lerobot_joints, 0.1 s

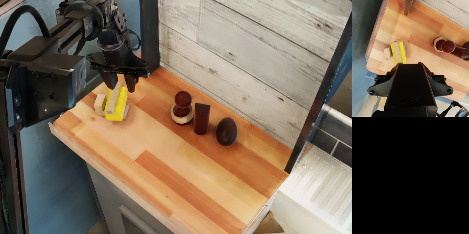R joints 36 32 -4 -5 58 11, 331 222 111, 10 -4 -99, 46 -88 8, 27. Camera 38 -166 672, 43 40 -81, 68 -74 0
{"j1.pos": 35.7, "j2.pos": 31.9, "j3.pos": -4.4, "j4.pos": -5.0, "j5.pos": 58.4, "j6.pos": 10.7, "grip.pos": 49}

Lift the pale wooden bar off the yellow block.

{"j1.pos": 36.6, "j2.pos": 34.9, "j3.pos": -6.4, "j4.pos": -3.0, "j5.pos": 58.5, "j6.pos": 7.2, "grip.pos": 46}
